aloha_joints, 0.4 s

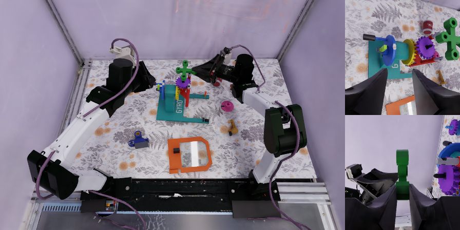R joints 10 101 67 28 -50 81, 421 -65 291, 47 88 -4, 6 -8 -99, 18. L joints -32 75 73 -27 -6 -33, 358 123 307, 85 -32 -43, -11 -89 45, 35. Camera -194 15 965, 51 2 -86, 1 -100 -1
[-0.565, 1.308, 1.280, -0.467, -0.097, -0.579, 0.42, 0.180, 1.754, 1.162, 0.484, -0.877, 1.419, 0.21]

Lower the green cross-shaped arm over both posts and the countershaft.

[-0.565, 1.308, 1.280, -0.465, -0.097, -0.579, 0.42, 0.127, 1.823, 1.103, 0.669, -0.968, 1.535, 0.00]
